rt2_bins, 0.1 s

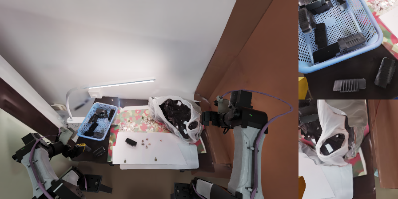R 277 -360 307, 47 -2 -88, -3 -100 0, 94. L 174 346 155, 64 -34 -69, -46 -89 1, 93. Camera -58 -58 851, 63 4 -78, 8 -100 2

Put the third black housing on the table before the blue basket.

0 128 128 128 128 128 128 0 128 128 128 128 128 128 1
